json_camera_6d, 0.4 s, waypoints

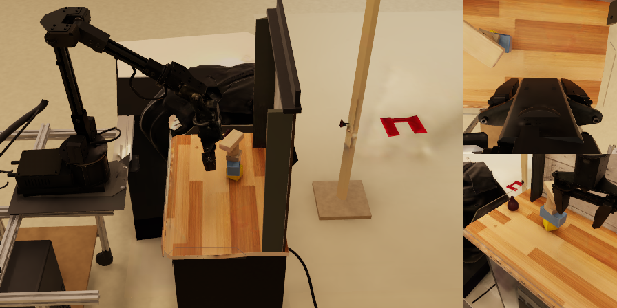R -47 6 1277, 12 79 61, 9 60 -80, 51. Camera 966, 0 -76 -65
{"arm": {"position": [-0.047, 0.006, 1.277], "rotation": [0.988, -0.153, 0.000, 0.093, 0.598, -0.796], "gripper": 0.051}}

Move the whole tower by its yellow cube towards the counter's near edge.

{"arm": {"position": [-0.045, 0.019, 1.287], "rotation": [0.908, -0.417, 0.034, 0.250, 0.476, -0.843], "gripper": 0.051}}
